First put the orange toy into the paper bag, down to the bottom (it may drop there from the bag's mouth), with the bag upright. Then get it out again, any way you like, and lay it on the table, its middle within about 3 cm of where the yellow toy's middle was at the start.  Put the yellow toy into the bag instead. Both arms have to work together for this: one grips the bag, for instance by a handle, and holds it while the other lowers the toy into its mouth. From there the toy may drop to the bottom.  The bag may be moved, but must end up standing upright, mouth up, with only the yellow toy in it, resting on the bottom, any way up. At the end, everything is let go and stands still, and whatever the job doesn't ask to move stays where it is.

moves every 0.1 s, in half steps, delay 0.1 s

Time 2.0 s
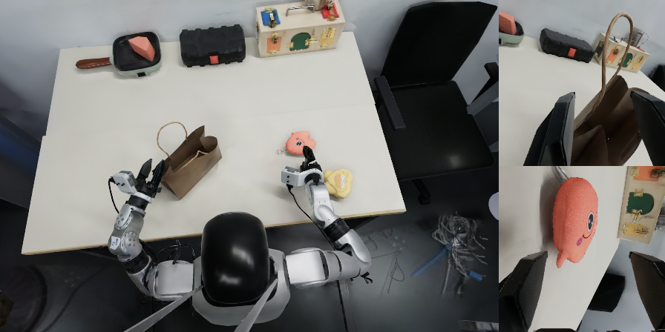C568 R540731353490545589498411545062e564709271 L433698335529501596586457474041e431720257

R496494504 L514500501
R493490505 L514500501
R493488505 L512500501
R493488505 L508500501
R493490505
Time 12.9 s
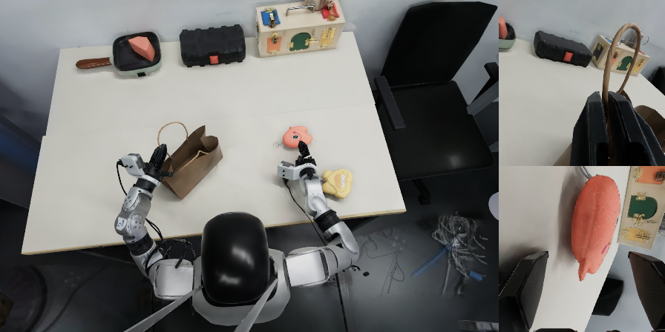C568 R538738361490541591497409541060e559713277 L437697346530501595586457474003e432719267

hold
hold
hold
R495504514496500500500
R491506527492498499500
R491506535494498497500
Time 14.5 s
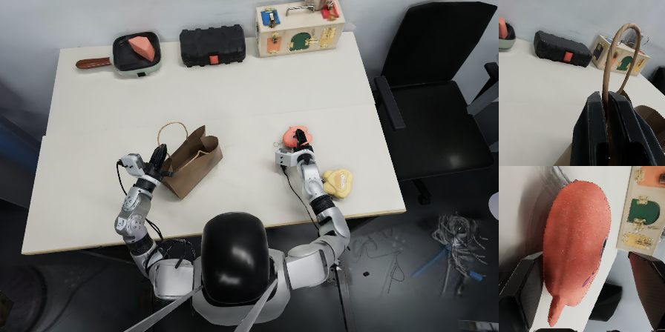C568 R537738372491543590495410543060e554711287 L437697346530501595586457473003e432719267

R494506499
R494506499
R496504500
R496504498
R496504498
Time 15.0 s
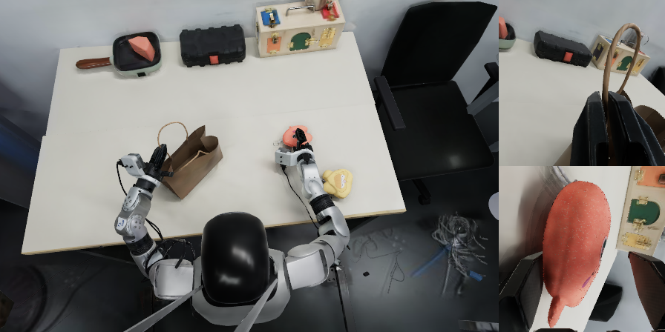C568 R537738373491543590495410543060e553711288 L437697346530501595586457473003e432719267

R498504498
R498504498
R496508500498500502495
R496514502498500502495
R498516500498500502495
R502518496498500500495
R505516494496500500495
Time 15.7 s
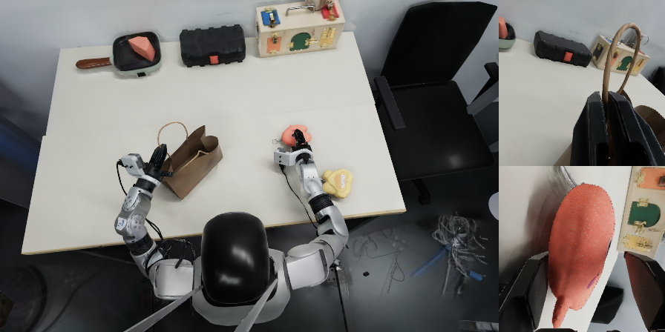C568 R536739373490543590496410542053e553711288 L437697346530501595586457473003e432719267

R505514494496500500495
R505512494496502500495
R505510494498502500495
R504508496498502500495
R504506496498500500495
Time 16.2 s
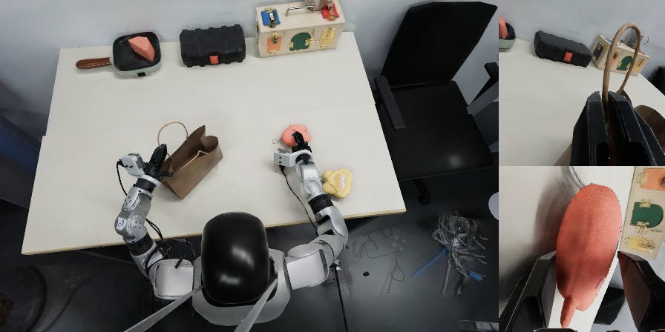C568 R536740373489543589496410543041e553711288 L437697346530501595586457473003e432719267

R504504498498500500495
R504502498500500500495
R504502500500502498495
R504500500500502498495
R504498500500502498495
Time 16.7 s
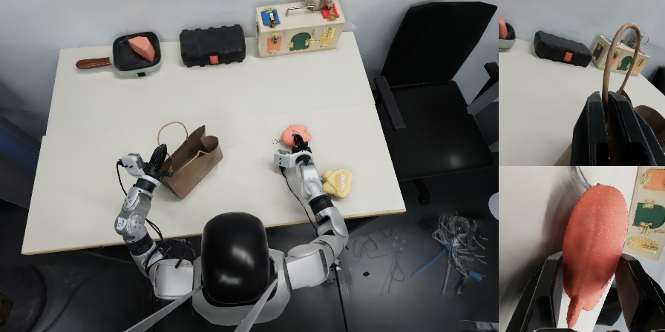C568 R536741372489545589496410544032e553712288 L437697346530501595586457473003e432719267

R502498502502500500495
R500496502502500500495
R500496502502500500495
R500494502502500500495
R500496502502500500495
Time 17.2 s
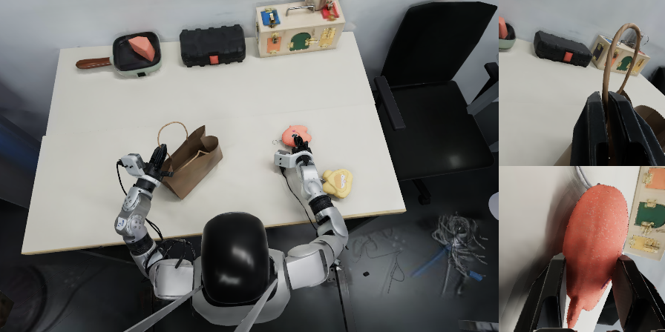C568 R536741372489545589496411545027e553712288 L437697346530501595586457473003e432719267

R500496502502500500507
R500496502
hold
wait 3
R500480500
R500462500
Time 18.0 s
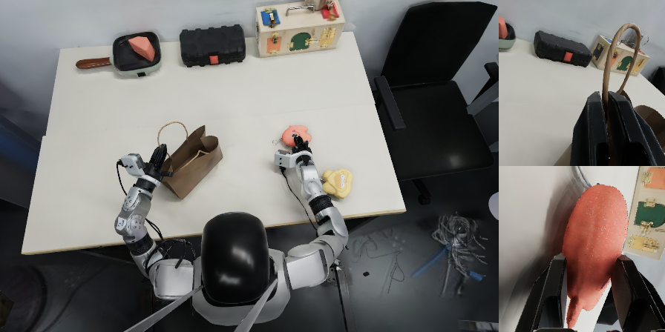C568 R536741372490545589496411545027e553711288 L437697346530501595586457473003e432719267

R498438502
R498424504
R498442504
R496466504
R496486504
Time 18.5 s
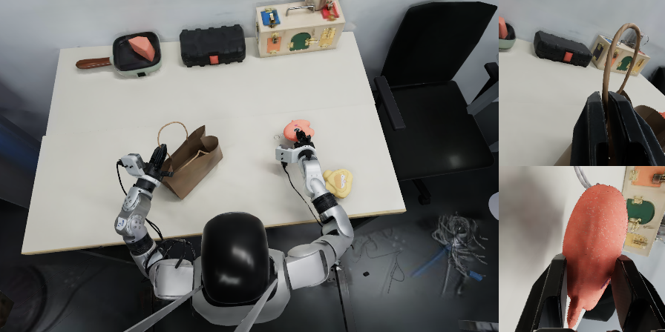C568 R537731372490545589496411545027e556709288 L437697346530501595586457473003e432719267

R500488504
R500488504
R498490504
R500494502
hold
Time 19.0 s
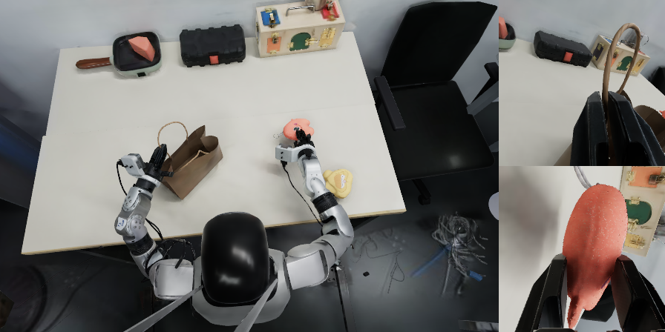C568 R536730372490544589496410544027e556709288 L437697346530501595586457473003e432719267

hold
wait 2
L502484498500502500497
L504468498500506500497
R493488487493494509500 L520472496500522500497
R484474476488488519500 L531486495500534500497
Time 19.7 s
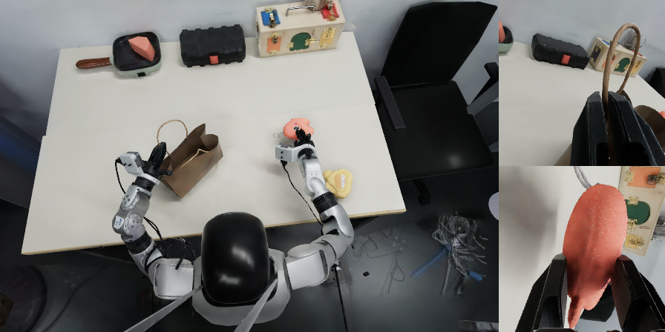C568 R536729372489545589497411544026e556708288 L438693346533500595586457471003e430717269

R470452459479480534500 L539504496496542500497
R459442448474474546500 L545504496496544500497
R453432439469470551500 L543506496496544500497
R452428437469468553500 L543506494498544498497
R454430435469470553500 L543504494498544498497
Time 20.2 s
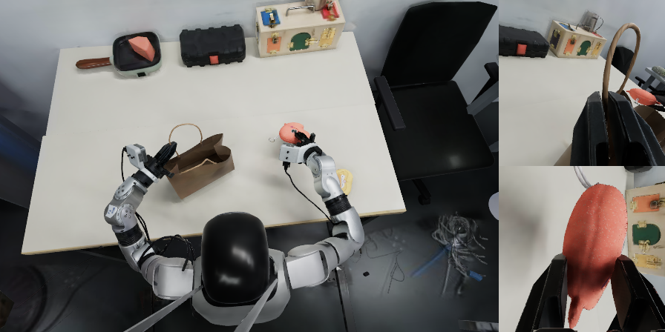C568 R530717361460553574514423563026e562704285 L449692344564501577570457443003e425711272

R456434434469470553500 L545504494500542500497
R458440434469470551500 L545504492498542500497
R458444432469470551500 L545504492498542500497
R456450430467470551500 L543502490498542500497
R455452427467470553500 L543504490500542500497
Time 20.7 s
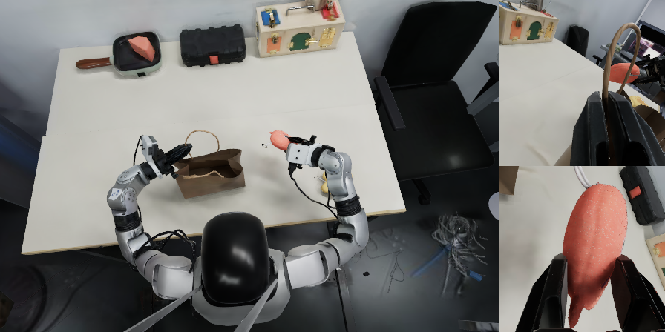C568 R520703348427545551523447581026e563703284 L460692342586500551546456423003e423706277

R455458425465470553500 L539512492498536500497
R455462423465470553500 L533516493500530500497
R455464421465468553500 L516524496500518500497
R455466421467468553500 L504528500500508500497
R461470428470472545500 L498516502
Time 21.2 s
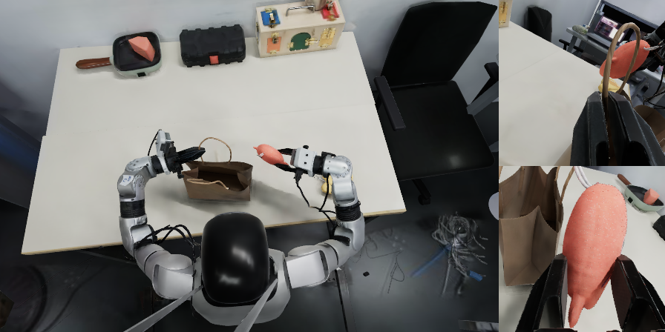C568 R512695334407524527520474594026e562706283 L467695340595501533530456415003e424703282

R464474436472474540500 L496506504
R472480451479480530500 L496498502502498500526
R477486464482484524500 L496498502500498498526
R488494479489492515500 L492498501500498498518
R493500487493494507500 L488494501
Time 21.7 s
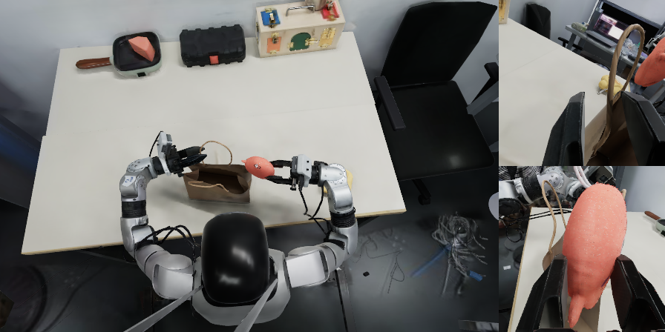C568 R505690322401502510510493599026e559711280 L467697340595501532529456415028e424704281

R497502494496498504500 L469496493
R496502496 L451496487
R496504498 L445496487
R498504498 L449494487
R498504498 L465496493
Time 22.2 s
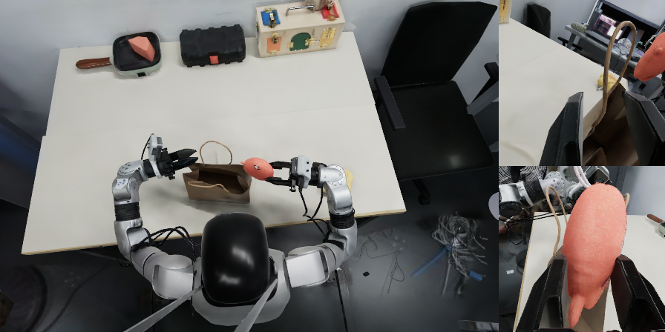C568 R505690322400501510510493599026e558712280 L460697338595500532529456415028e422703279

L480496496
L490496501
L492496501
L492496501
L492496501
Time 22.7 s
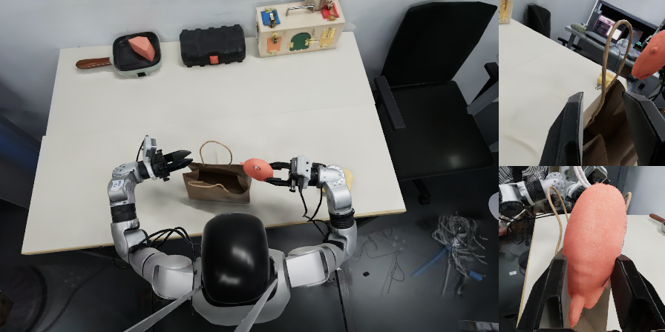C568 R505690322400500509509495599026e558712280 L457697337595500532528456415028e421702278

L494496501
hold
hold
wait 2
R482500502500500498500 L489504491504492504508
R463500505498498496500 L476506482507486507508
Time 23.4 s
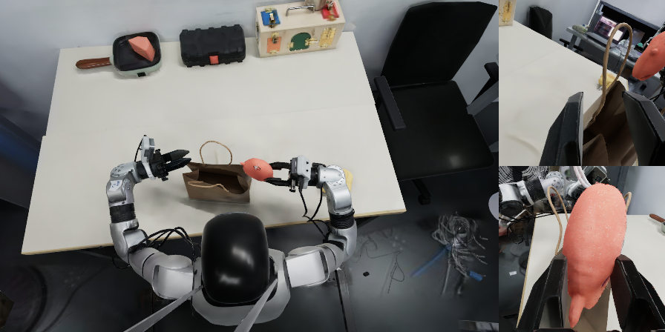C568 R504690322400500509509495599026e558712280 L456697337594500533530456415030e420702277

R437500504499498494500 L461506470515480509505
R423504505497498492500 L453498465523476512500
R438506502497498492500 L462492472521480510500
R437508506497498490500 L462490472521478510500
R429508507497500490500 L455494468521476510500
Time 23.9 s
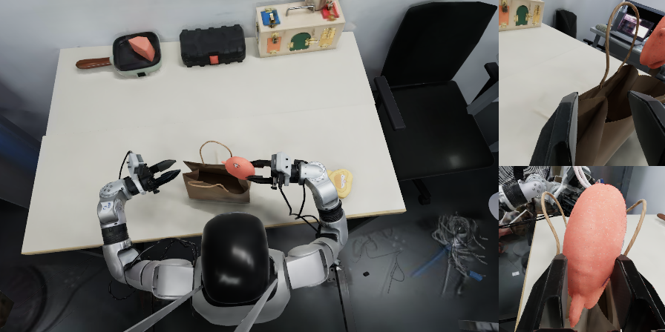C568 R491690323400503507507498600026e553712288 L446700330587504549548467419036e418705263

R437506506499498490500 L460498472517478510500
R451522505496500484500 L457496470521476510500
R459532506494500477500 L447502465521472514500
R469538507492502475500 L439508460523468516500
R483538506494502475500 L447502465523472514500
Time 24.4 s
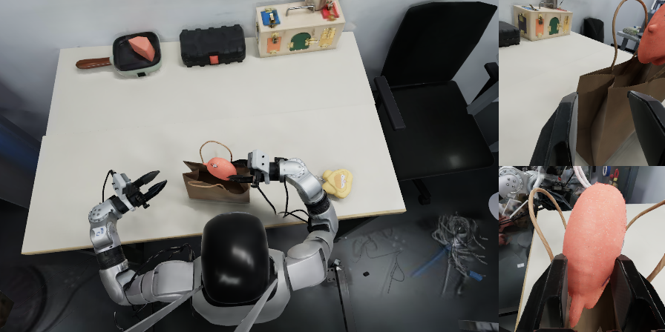C568 R479693323401515504504501600026e548710294 L435702322574504567566481427036e419708251

R491532505496502480500 L457500470519476512500
R495528506496502482500 L464502475513482511500
R497524506498502484500 L472502479509486509500
R499522508497504486500 L478506482507488507500
R499516508499504488500 L481508484506490505500
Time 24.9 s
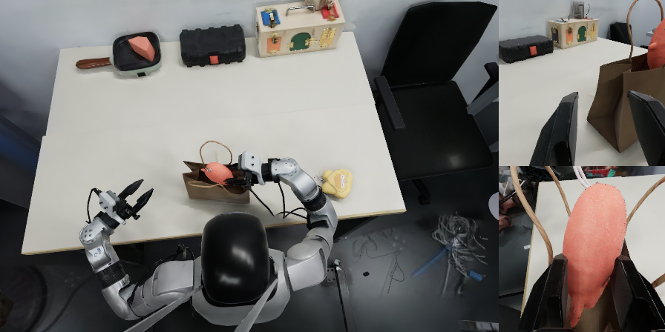C568 R478700323404526503504505600026e547708296 L427702318565501576576493435036e422710244

R499512508501502490500 L485506487504492504500
R501506508503502494500 L487506487504492504500
R501502508 L485508487502492504500
R501496506 L487508487502492504500
R501496506 L489506489502494502500
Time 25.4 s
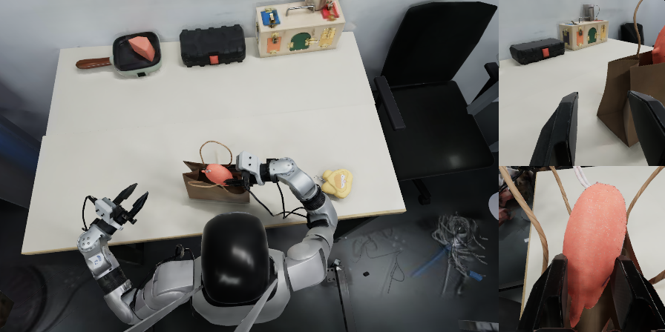C568 R477702323405531503505507600026e547708296 L424703315560500580580498440036e424711241

R501496506 L495508491
R501496506 L499506494
R501496506 L498508496
R502496504 L498508496
L498508496
